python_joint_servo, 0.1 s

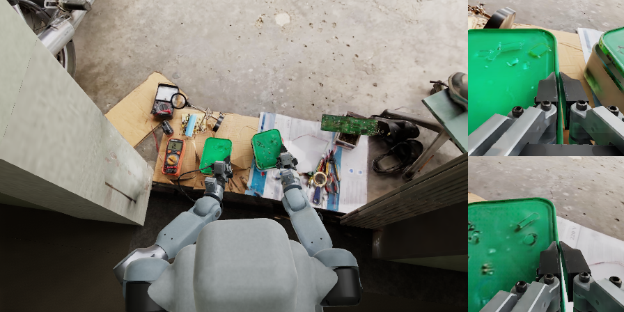R joints -68 74 10 74 5 0 12, 539 -216 117, 91 2 -42, 13 -97 23, 5. L joints 58 -69 21 -75 -42 -8 -20, 503 22 113, 84 -30 -45, -22 -95 22, 4. Camera 29 10 1578, 31 -1 -95, -5 -100 -1
right.servo_j([-1.186, 1.286, 0.183, 1.299, 0.091, -0.003, 0.207])
right.gripper.move(0.005)
left.servo_j([1.007, -1.198, 0.359, -1.313, -0.735, -0.141, -0.348])
left.gripper.move(0.004)

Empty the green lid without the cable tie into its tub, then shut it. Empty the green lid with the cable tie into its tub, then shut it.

right.servo_j([-1.173, 1.291, 0.203, 1.239, 0.172, 0.046, 0.133])
right.gripper.move(0.000)
left.servo_j([0.994, -1.236, 0.385, -1.258, -0.654, -0.133, -0.418])
left.gripper.move(0.000)
